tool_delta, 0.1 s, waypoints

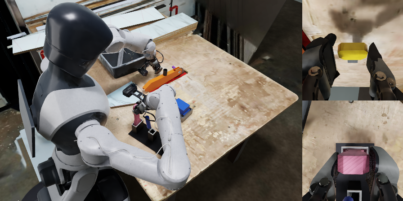R -78 861 749, -52 77 38, 60 0 80, 34. L 33 992 1227, 26 95 19, -61 1 79, 36. Camera 1037, 0 73 69, 100 0 0

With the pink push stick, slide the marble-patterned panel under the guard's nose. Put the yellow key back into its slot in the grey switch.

R510500489499499500466 L501495473508510484464
